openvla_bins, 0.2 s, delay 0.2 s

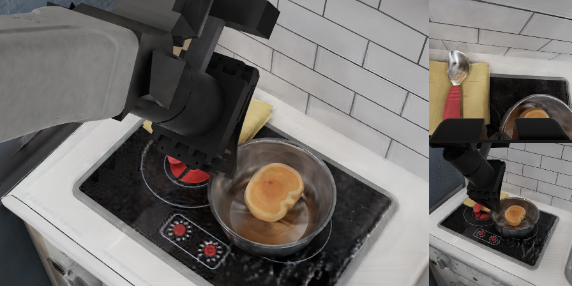R 10 26 670, 48 20 85, 79 33 -52, 5. Camera 596, 0 -58 -82

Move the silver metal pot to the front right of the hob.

127 127 121 127 128 128 0
